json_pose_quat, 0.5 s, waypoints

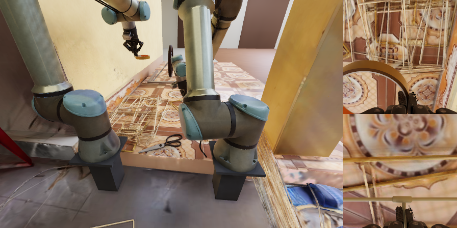R 544 -98 92, 6 -25 -97, 91 42 -6, 4. L 599 257 397, 36 0 -93, 0 100 0, 6. Camera -411 -57 531, 87 7 -50, 8 -100 0
{"right": {"position": [0.544, -0.098, 0.092], "rotation": [0.093, 0.531, 0.837, -0.093], "gripper": 0.004}, "left": {"position": [0.599, 0.257, 0.397], "rotation": [0.184, 0.001, 0.983, -0.001], "gripper": 0.006}}

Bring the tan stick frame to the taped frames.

{"right": {"position": [0.543, -0.100, 0.054], "rotation": [0.092, 0.531, 0.837, -0.093], "gripper": 0.030}, "left": {"position": [0.599, 0.257, 0.398], "rotation": [0.184, 0.000, 0.983, -0.001], "gripper": 0.000}}
